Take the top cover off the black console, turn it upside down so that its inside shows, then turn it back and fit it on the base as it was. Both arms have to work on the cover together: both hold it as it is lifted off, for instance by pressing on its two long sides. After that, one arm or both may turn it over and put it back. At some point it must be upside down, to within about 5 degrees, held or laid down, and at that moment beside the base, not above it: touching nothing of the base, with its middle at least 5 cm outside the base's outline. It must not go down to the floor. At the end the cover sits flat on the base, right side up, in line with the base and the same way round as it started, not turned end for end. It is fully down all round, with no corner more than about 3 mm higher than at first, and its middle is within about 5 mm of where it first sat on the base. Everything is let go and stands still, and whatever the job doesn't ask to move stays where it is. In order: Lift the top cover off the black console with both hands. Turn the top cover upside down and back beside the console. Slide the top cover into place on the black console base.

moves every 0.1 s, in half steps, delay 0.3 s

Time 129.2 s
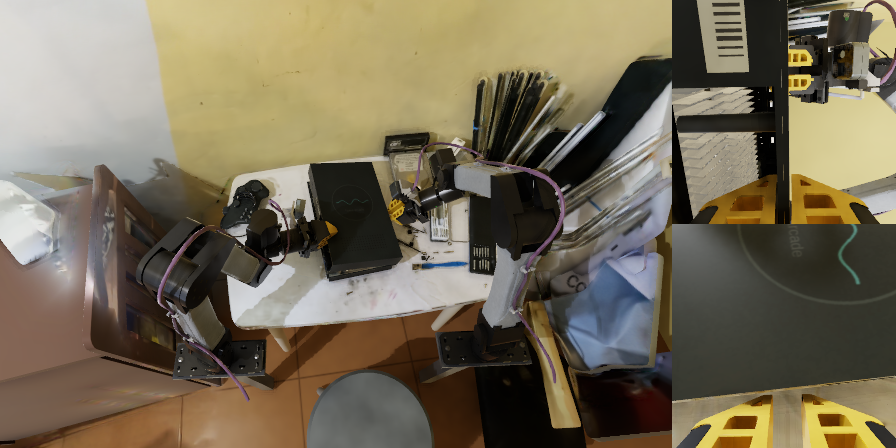C562 R533717368418555488486501599010 L499704349591518537518402505002

R496500500 L500506498
L500506498
L500506498
L500506498
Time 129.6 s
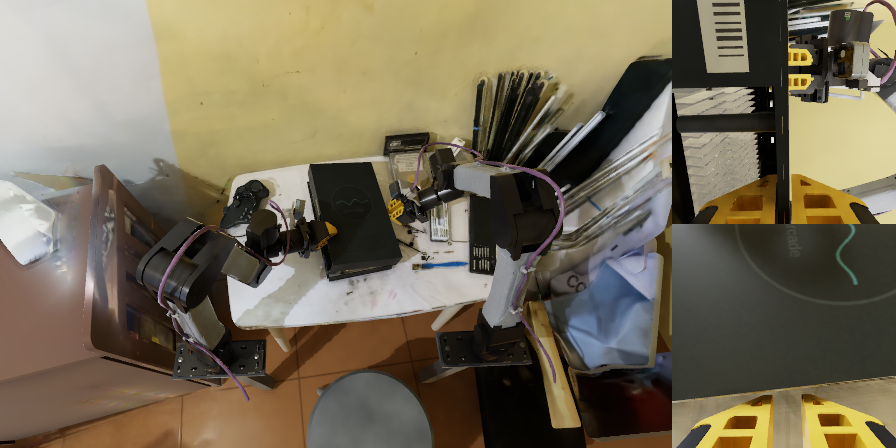C562 R533717368418556488486501599010 L499704349591519537518402505002

L500506498
L500506498
L500504498
L500504500
L500504500
L500504500
L500504500
R504500500 L500500500495496507514
R510498501500498502500 L500494500494494513508
R518496504 L490494499492494515512
R530494505 L486486496496496514505
R541488507 L480494496496498514508
R551484508 L476500497496498514500
R560476507494502497500 L472506497496500516505
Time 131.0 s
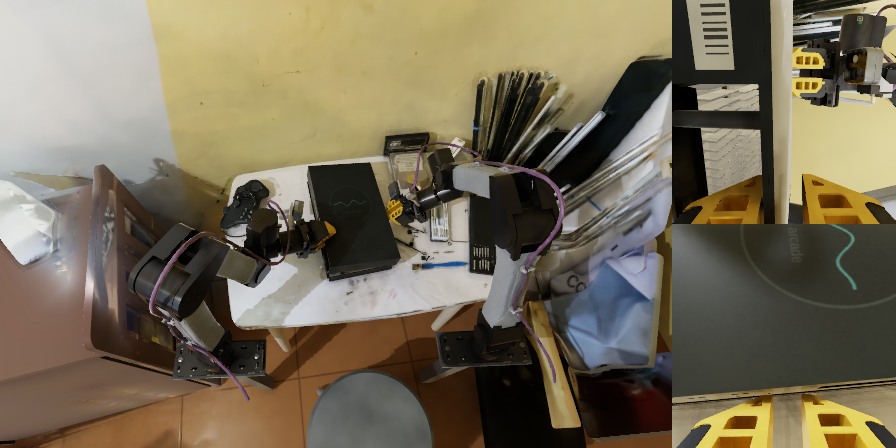C562 R532716367417555487484499599010 L498705348589525539524403508017

R564470505494502497500 L468512496494500517500
R561466497492502497500 L470512495496500516500
R559462493492502497500 L475508493496502514500
R558458488493502495500 L475500491497502510500
